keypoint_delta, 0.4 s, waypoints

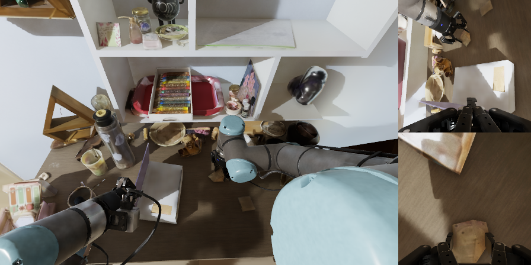R 111 727 392, 0 100 0, 60 0 -80, 54. L -167 534 221, 23 75 62, -4 64 -77, 0. Camera 742, 2 76 65, 100 -2 0

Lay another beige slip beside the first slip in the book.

R482489496507499492494500508 L500499501499505494500499502
